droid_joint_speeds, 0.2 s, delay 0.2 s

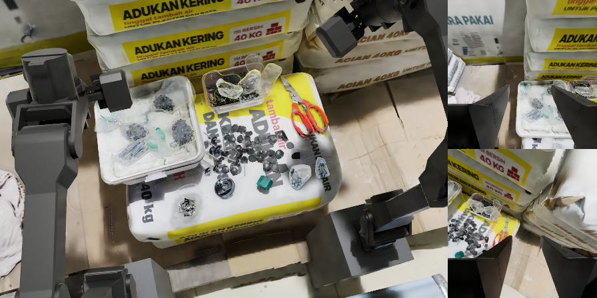R joints 0 86 102 -74 0 -26, 350 -271 379, 52 0 -85, 37 -90 23, 39. L joints -9 69 70 -43 -6 -5, 344 235 351, 75 0 -66, -1 -100 0, 58. Camera -86 79 1025, 35 -9 -93, -25 -97 0

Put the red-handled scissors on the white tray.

[0.00, 0.00, 0.00, 0.00, 0.00, 0.00, 0.53, 0.02, 0.01, 0.01, 0.02, 0.02, 0.01, 0.32]
